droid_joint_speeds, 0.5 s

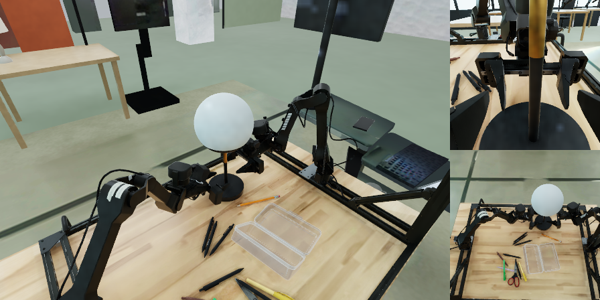R joints -57 103 25 60 -55 -13, 216 -154 109, 1 99 -16, 100 -2 -2, 80. L joints 30 140 77 50 30 6, 222 -102 64, -2 -98 -18, 100 -2 -1, 80. Camera -359 339 714, 64 -51 -57, -62 -78 0

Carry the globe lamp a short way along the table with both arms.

[0.12, 0.09, 0.10, 0.03, 0.12, 0.05, 0.00, -0.04, 0.10, 0.20, -0.10, -0.04, -0.01, 0.00]
